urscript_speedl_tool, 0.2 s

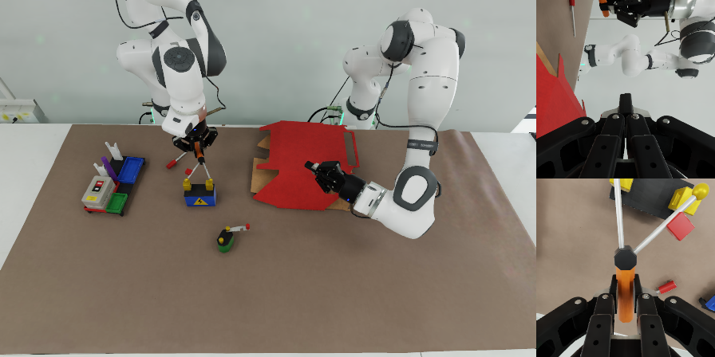R -186 757 663, -1 100 6, -93 1 -36, 18. L 150 703 578, -81 0 59, 0 -100 0, 1. Camera 891, 3 80 60, 100 -4 0

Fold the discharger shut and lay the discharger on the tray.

speedl(in_tool([0.000, -0.001, 0.002, 0.00, 0.00, 0.00]), a=5) # right
rq_move(254) # right
speedl(in_tool([0.000, 0.000, 0.000, 0.00, 0.00, 0.00]), a=5) # left
rq_move(253) # left
